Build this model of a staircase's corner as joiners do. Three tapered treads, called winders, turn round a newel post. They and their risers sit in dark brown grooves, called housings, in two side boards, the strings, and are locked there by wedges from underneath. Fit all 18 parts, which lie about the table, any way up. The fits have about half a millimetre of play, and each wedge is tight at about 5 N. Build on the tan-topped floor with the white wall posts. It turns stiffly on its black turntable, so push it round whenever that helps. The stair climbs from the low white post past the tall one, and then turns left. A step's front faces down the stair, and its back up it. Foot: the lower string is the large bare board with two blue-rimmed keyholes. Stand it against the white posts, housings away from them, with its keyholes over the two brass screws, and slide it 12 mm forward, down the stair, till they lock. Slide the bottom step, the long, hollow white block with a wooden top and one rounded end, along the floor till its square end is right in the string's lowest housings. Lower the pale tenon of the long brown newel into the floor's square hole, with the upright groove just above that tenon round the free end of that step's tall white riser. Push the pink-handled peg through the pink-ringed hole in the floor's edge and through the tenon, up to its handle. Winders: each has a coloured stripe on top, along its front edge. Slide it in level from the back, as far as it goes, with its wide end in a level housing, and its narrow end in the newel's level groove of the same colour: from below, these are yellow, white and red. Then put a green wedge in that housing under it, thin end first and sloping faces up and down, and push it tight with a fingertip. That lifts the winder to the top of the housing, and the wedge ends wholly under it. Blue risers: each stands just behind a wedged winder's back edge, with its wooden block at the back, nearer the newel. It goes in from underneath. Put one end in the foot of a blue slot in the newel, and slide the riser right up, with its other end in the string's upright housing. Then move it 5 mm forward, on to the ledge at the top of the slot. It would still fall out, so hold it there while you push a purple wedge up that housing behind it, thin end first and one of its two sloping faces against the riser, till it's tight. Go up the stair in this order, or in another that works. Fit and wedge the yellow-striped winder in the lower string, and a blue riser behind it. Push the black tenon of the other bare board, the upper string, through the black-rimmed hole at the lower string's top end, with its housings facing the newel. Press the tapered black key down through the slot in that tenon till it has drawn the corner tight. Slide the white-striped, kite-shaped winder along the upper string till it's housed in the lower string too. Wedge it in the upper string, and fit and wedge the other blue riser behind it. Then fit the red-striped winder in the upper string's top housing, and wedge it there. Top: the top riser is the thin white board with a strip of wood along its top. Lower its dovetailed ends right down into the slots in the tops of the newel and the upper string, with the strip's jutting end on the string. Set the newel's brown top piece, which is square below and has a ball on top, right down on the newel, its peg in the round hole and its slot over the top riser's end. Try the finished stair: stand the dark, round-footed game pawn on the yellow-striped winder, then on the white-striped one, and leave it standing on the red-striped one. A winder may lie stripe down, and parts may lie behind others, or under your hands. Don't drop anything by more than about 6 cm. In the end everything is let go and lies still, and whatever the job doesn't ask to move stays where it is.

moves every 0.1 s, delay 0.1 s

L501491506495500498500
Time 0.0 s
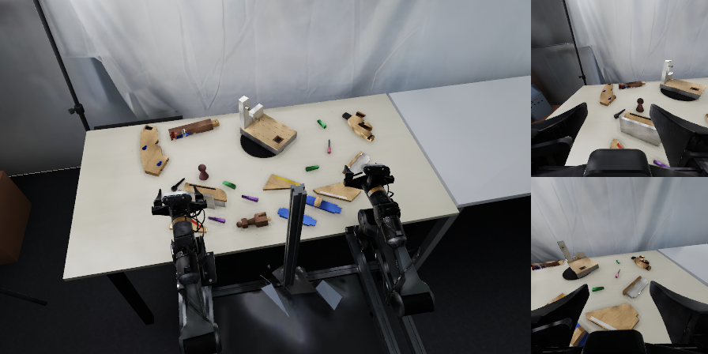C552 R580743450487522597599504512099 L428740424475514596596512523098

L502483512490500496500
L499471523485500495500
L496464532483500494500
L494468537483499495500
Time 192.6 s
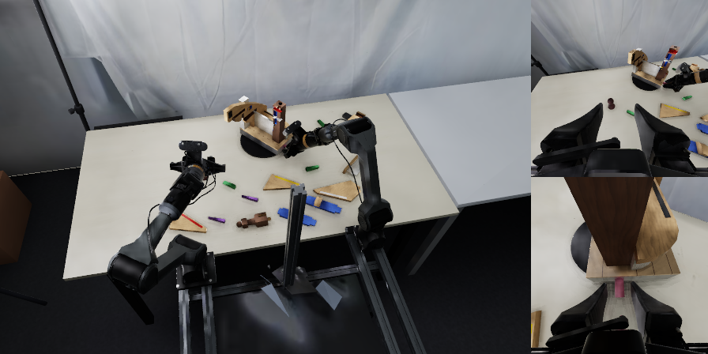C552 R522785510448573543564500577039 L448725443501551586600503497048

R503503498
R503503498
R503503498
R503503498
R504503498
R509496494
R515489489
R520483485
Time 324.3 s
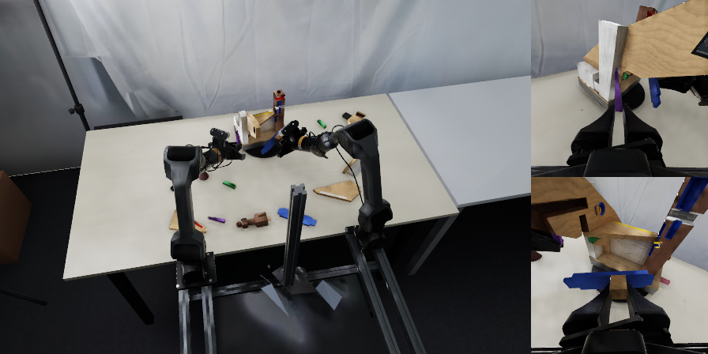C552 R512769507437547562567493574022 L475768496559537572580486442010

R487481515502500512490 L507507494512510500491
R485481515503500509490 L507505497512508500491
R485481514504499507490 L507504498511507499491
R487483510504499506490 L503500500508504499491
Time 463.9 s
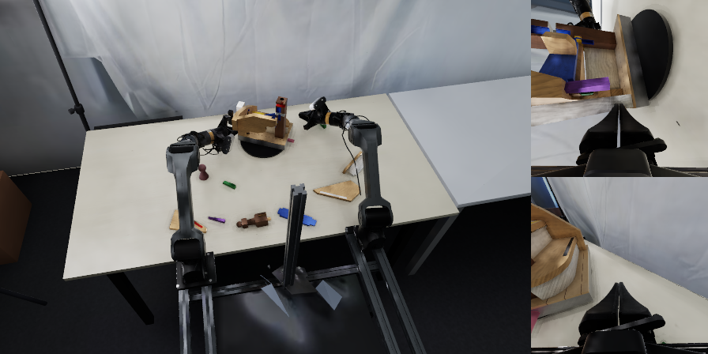C552 R537777553423534555557498582000 L471772525573533560475594478000

R503504500 L488489520503499503500
R503504500 L489489517503497502500
R503503500 L488490516503495502500
R503504500 L488489516503494502500
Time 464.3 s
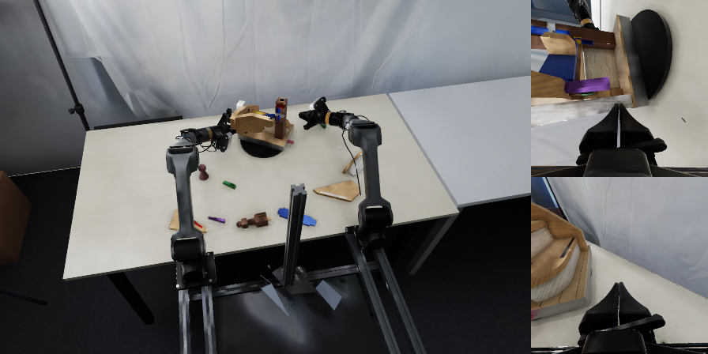C552 R537777553423534554557498582000 L471772526575534556473594479000

R503503500 L488489515503493502500
R502502500 L488489516503493502500
R502502500 L488490515504493502500
R502502500 L489490515504493502500
R502502500 L488490515504493502500
R502502500 L488490515503493502500
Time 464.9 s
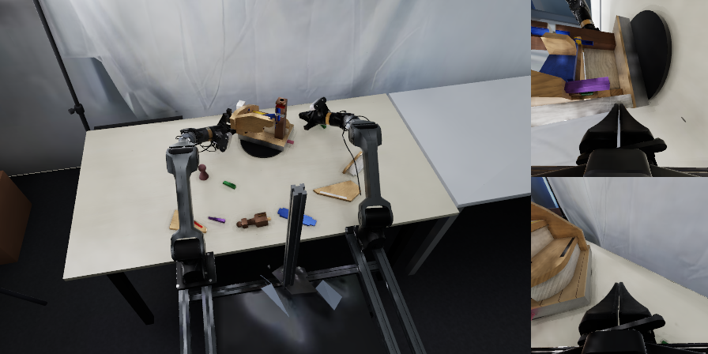C552 R538777553423534554557499582000 L471772526576534556473594479000

R501502500 L488490515503493502500
L489490515503493501500
L489490515503493501500
L488490515503493502500
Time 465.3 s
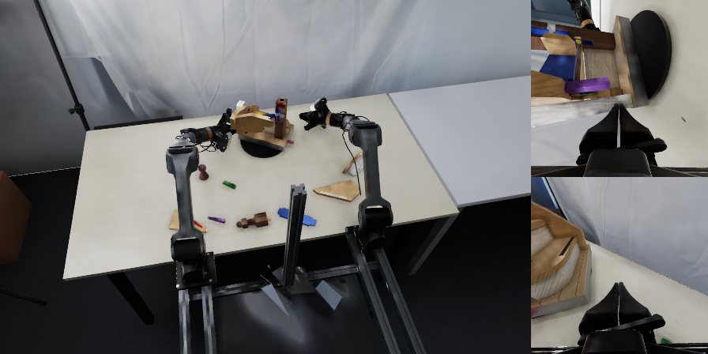C552 R538778553423534554558500582000 L471772526576534556473594480000

L488490515503493502500
L484501507501494503500
L481511499499495505500
L479518494498496506500
L487512494499499504500
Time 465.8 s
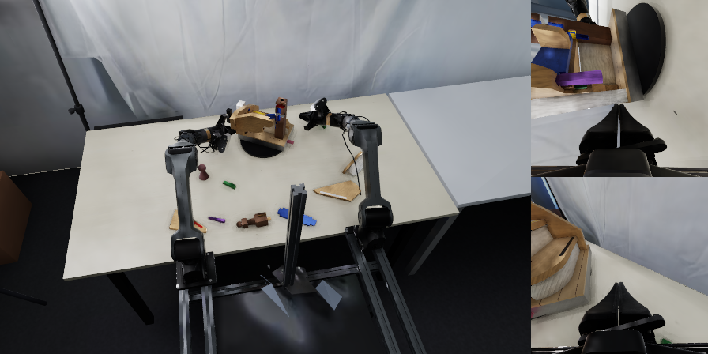C552 R538778553423534555558500582000 L467776525572537558472593476000

L491499491
L491490489
L492488487502502501500
L494487491503502501500
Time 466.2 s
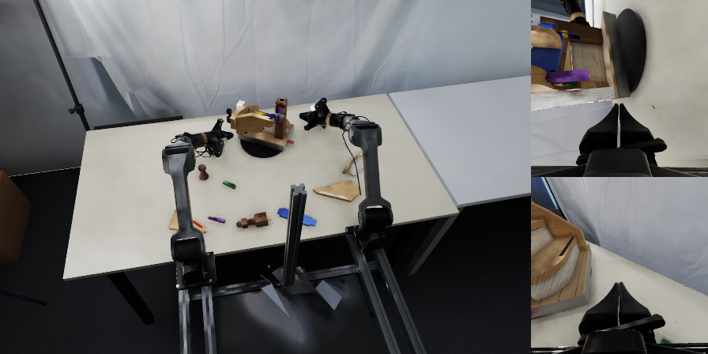C552 R538778553423533555558500582000 L464777522572538558471592474000

L496482489503503500500
L498477486503504499500
L499480489503504499500
L500486494503503500500
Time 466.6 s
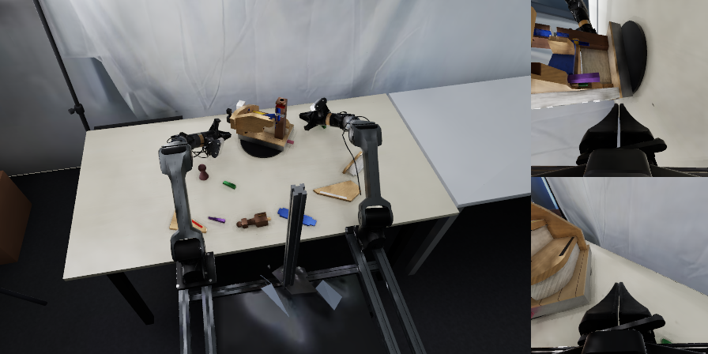C552 R538778553423533555558500582000 L463773519574536557473593476000

L500493497503502501500
L501496498502502502500
L500495499502501502500
L500495500
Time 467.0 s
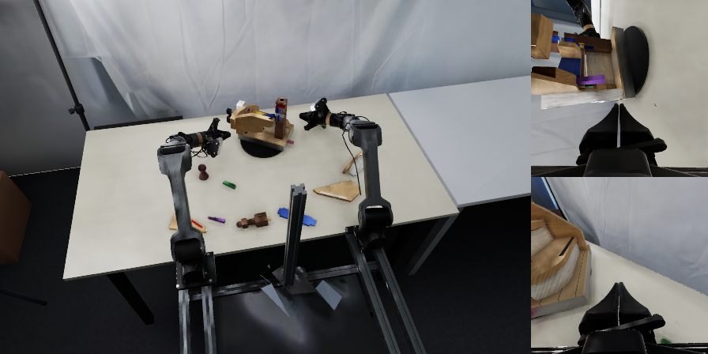C552 R538778553423533555558500582000 L463772518575535556474594477000

L500495500
L500495500
R493507499500502500500 L492488491
R485514498499503500500 L484482483
R479516501 L477476477502501502500
R476515506 L474473474502501502500
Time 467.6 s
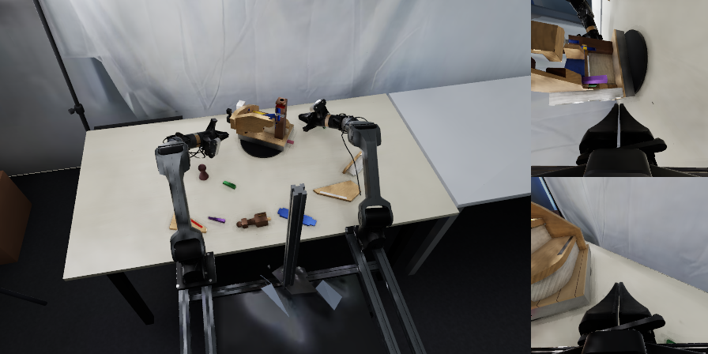C552 R536780552424533556559500581000 L460769514575535557474594476000

R480510507 L478476477502501502500
R485504503 L483470485503497502500
R489501497 L486464492503492501500
R488502491500498500500 L490457501503487499500
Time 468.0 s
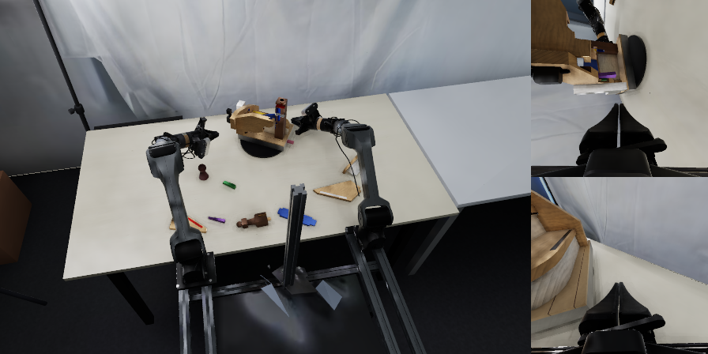C552 R529784552424534555559501581000 L452759507573534559475594477000

R486503487500495499500 L491454509503483497500
R487499489501495499500 L492462512503484497500
R486499486501493500500 L494462510502483496500
R484500484500492500500 L494460508502481495500
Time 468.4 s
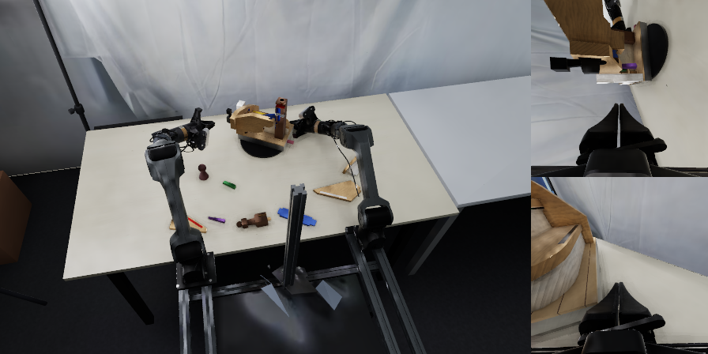C552 R526787549422534553557502582000 L449748509564530571481595476000

R486499487500493500500 L495467506501485496500
R487499487500493499500 L493463504501484494500
R485500486500493499500 L492460501501482492500
R485499487500494500500 L494469500501485494500
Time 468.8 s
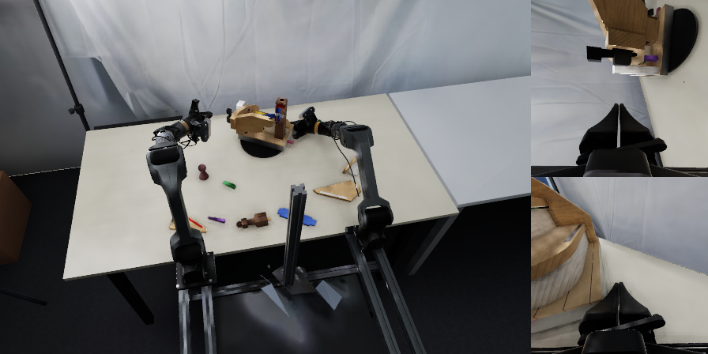C552 R526787548421534551555503583000 L447736511551525583493597475000

R485499487501494500500 L493467497501485492500
R485499487501494500500 L491465494500483491500
R485497483501495500500 L489462489499481488500
R485496480501496500500 L488461486499480486500
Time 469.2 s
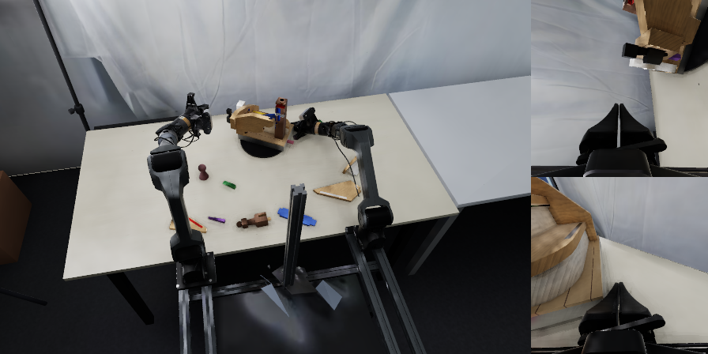C552 R526787547421535551556503583000 L445727510539521590505597475000

R486496478502497500500 L488464481499480485500
R485496476503497500500 L488468479498481484500
R484496475503498499500 L488473475498482483500
R482496474502498499500 L489476473497483482500
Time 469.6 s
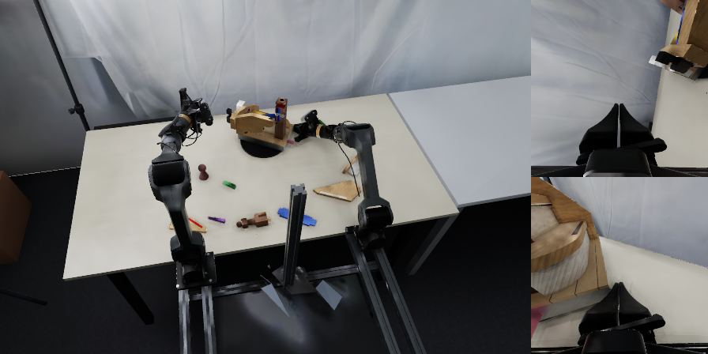C552 R529787544425535556560503580000 L441714503520517596529593478000

R480497473502497499500 L491481470496484482500
R479497472502497499500 L494485469495485481500
R478497471502496499500 L496489466495486480500
R477498469502496499500 L496492465495487480500
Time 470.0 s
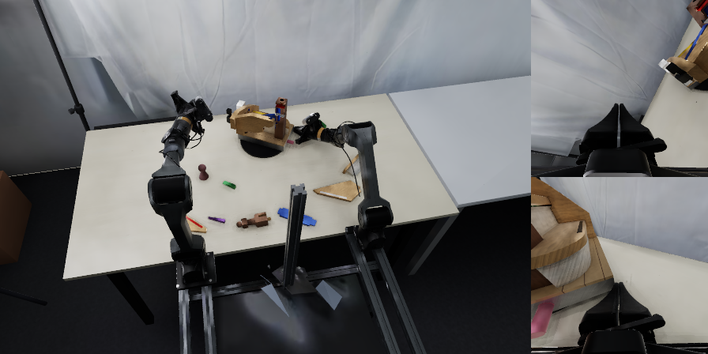C552 R532787541429536561566502575000 L438709494508518598548585481000

R475498466502496499500 L497497463494488480500
R477496468503498499500 L498499463494489479500
R482492473504501500500 L499503462493489479500
R485491474504502500500 L500505461493490479500
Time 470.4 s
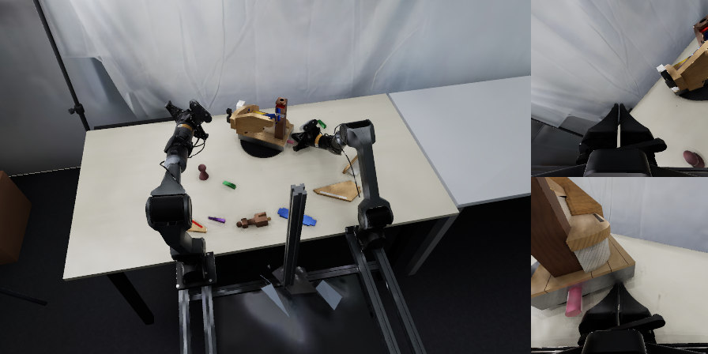C552 R528789530431538562567501574000 L438709481499523597571569484000

R487491476503503500500 L500509460492490479500
R490491477503505500500 L501511460492491478500
R491491479503506501500 L503514459492492478500
R490495476502505500500 L505516459491494479500
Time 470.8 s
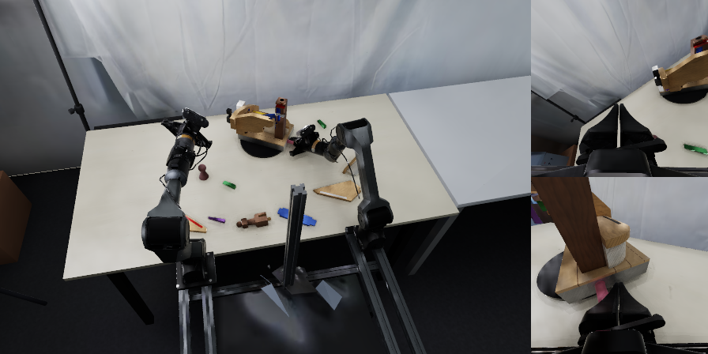C552 R527787525436536567572500569000 L438711469494530595586550489000

R487498474501504499500 L509519459491495480500
R481497470501502499500 L512520460490497481500
R479497473 L510515472493498486500
R474497473502497499500 L511515472492499486500
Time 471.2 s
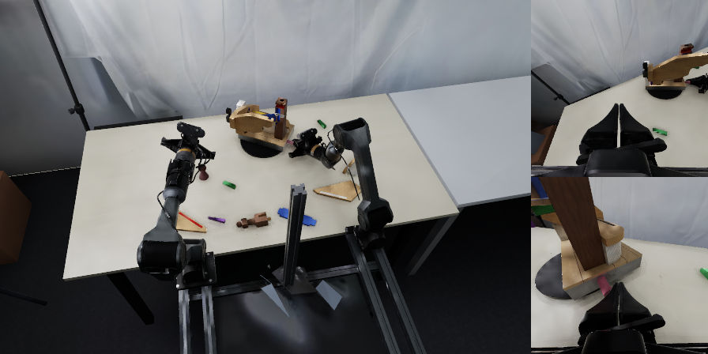C552 R530786521447536577582500557000 L440718455497541591596526491000

R469496471502496499500 L514517469492499485500
R468496472502495499500 L513514473493500487500
R463495469502494499500 L513515474493500488500
R458494465503494500500 L514515474493500488500
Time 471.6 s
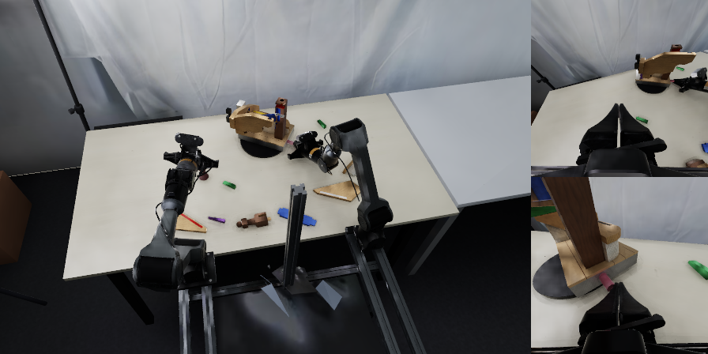C552 R531785518454536582587500549000 L444723447503548588599510491000

R454493463503494500500 L510511480494500491500
R450491462504494500500 L505505489497500495500
R446490462504493500500 L502500495
R444488464504493500500 L501500497
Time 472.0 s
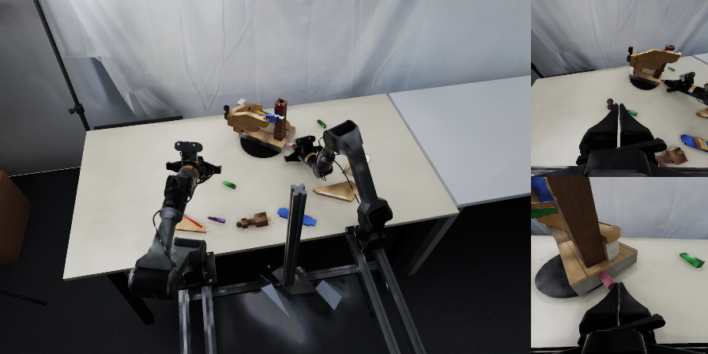C552 R529785513464535587593501538000 L447725442507550586600501492000

R446488469504490500500 L500499498
R445487471504488500500 L500498498
R444486473505488500500 L500498498
R443485474505488500500 L500498498
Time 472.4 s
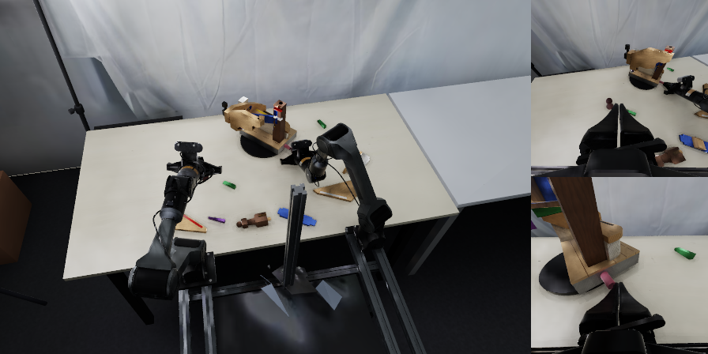C552 R527785509472535589595500530000 L447725442507551586600500492000

R443485475505487501500 L500498498
R443484476505486501500 L500498498
R443484477505486501500 L499498498
R443484478505487502500 L499498498
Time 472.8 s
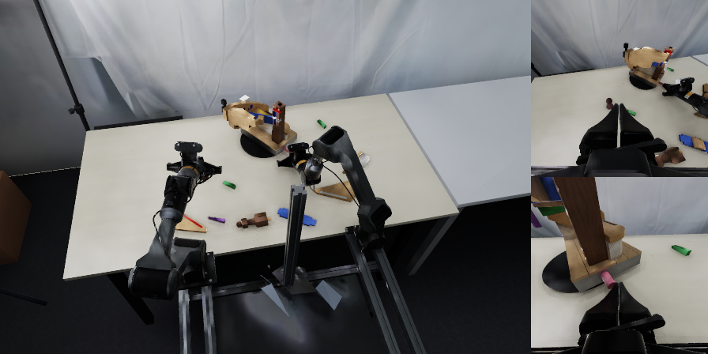C552 R525785506476535590597500526000 L447725442507551586600500492000

R443483480505487502500 L499498498
R445483483505485502500 L500498498
R448483485505484502500 L500498498
R449483487505484502500 L500498498
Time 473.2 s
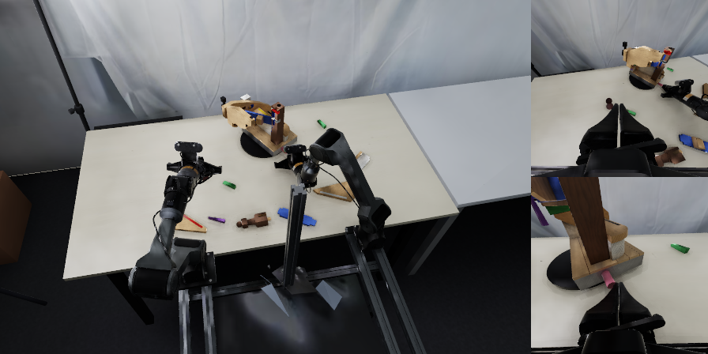C552 R524785504478535591597499523000 L447725442507551586600500491000

R449483487505484502500 L499498498
R449483487505484502500 L499498498
R449483488505484502500 L499498498
R450483488505484502500 L499498498
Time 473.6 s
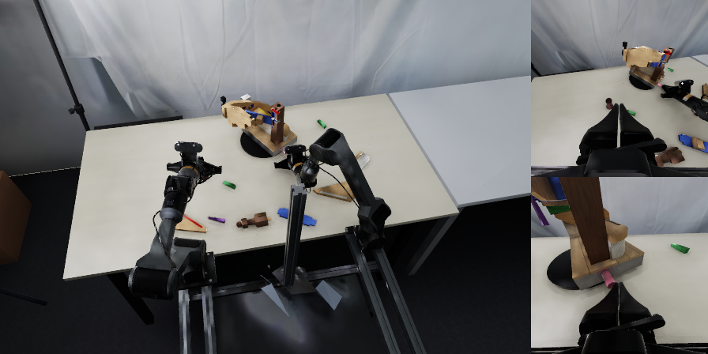C552 R524785504479535591597499523000 L447725442507551586600500492000

R450483488505484502500 L500498498
R450483488504484502500 L500498498
R450483488504484502500 L499498498
R450483488504484502500 L499498498
R450483488505484502500 L499498498
R450483488505484503500 L499498498500501503500
R449483488505484503500 L499498498
R450483488504484503500 L499498498
R450483488505484503500 L499498498
R450483488505484503500 L499498498
R450483488504484503500 L499498498
R450483488504484503500 L499498498
R450483488505484503500 L499498498
R450483488505484503500 L499498498
R450483488504484503500 L499498498
R450483488505484503500 L499498498
R450483488505484503500 L499498499
R450483488504484503500 L499498499
R447483488505484503500 L499497499
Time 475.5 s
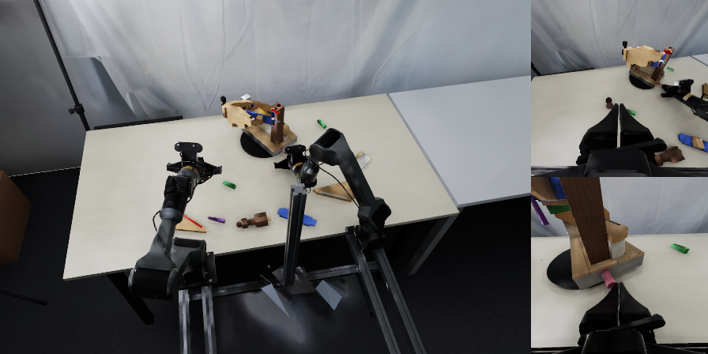C552 R524785504479535591597499523000 L447726442507551586600500492000

R444483488505484503500 L499498499
R443483489505484503500 L499498499
R440483489505483502500 L499498499
R437483489505482502500 L499498499
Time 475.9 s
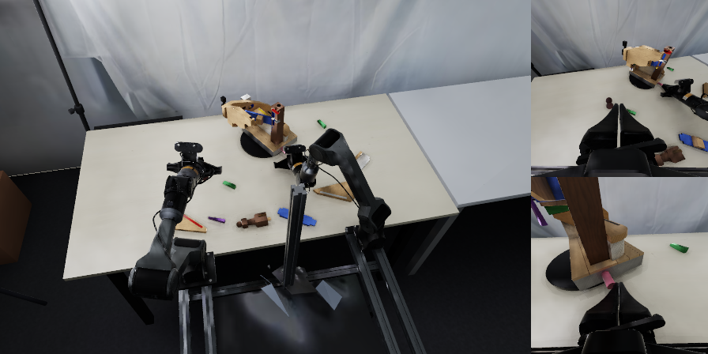C552 R524785505480535591598499521000 L447726442507551586600500491000

R437483488505482502500 L499498499
R437482486505481502500 L499498499
R438482485505481502500 L499498499
R440482486505481502500 L500498500
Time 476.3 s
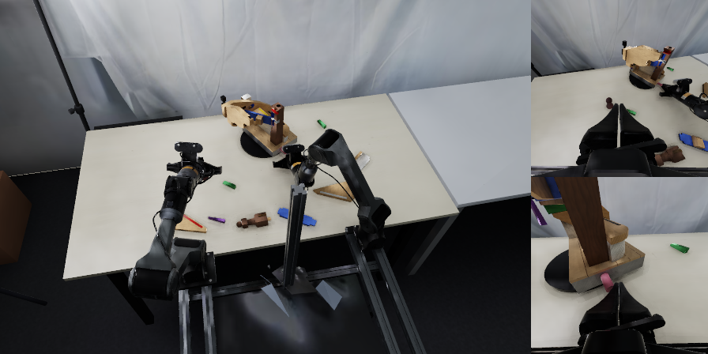C552 R523786505481535592598499521000 L447726442507551586600500491000

R440482486505481502500 L500498500
R440482486505481503500 L500498500
R440482486505481503500 L500498500
R440482486505481503500 L500498500
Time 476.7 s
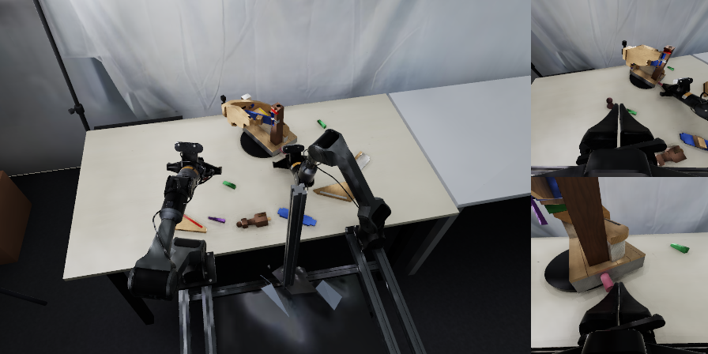C552 R523786505481535592598499521000 L447725442507551586600502491000

R440482486505481503500 L500498499
R440482486505481503500 L500498500
R440482486505481503500 L500498500
R440482486505481503500 L500498499
R440482486505481503500 L500498500
R440482486505481503500 L500498500
R440482486505481503500 L500498500
R440482486505481503500 L500498500
R440482486505481503500 L500498500
R440482486505481503500 L500498500
R440482487505481503500 L500498500
R440482486505481503500 L500498500
R440482486505481503500 L500498500
R440482486505481503500 L500498500
R440482486505481503500 L500497500
R440482486505481503500 L500498500
R440482486505481503500
R440482486505481503500
R437482487505481503500
R434482487505481503500
R432482487505481503500
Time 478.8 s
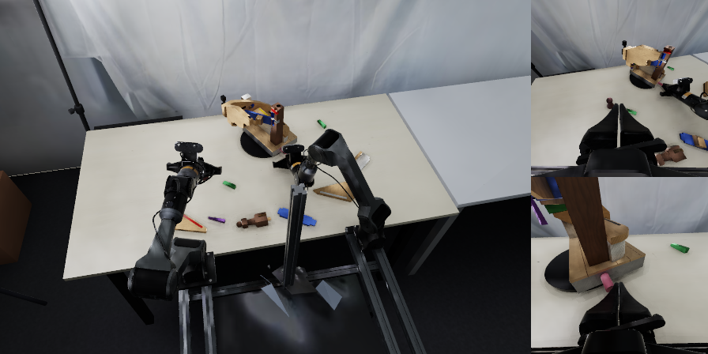C552 R523786505481536592598499520000 L447725442507551586600502491000

R430482488505481502500
R430482486505480502500
R432481485505480502500
R435481485505480502500
